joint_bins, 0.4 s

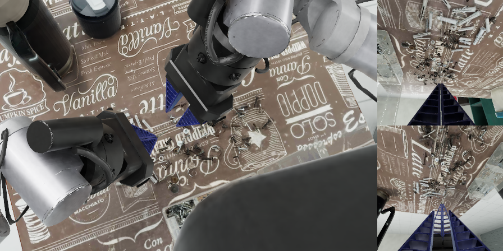R joints -50 -31 39 -100 -71 89 40, 303 11 152, -14 38 -92, -94 -34 0, 27. L joints -25 48 -39 -125 52 71 -76, 284 60 107, 13 -42 -90, 96 28 1, 4. Camera 142 35 896, 18 -5 -98, -27 -96 0

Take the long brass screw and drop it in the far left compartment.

125 130 137 129 129 121 133 64 133 129 131 125 127 125 124 0
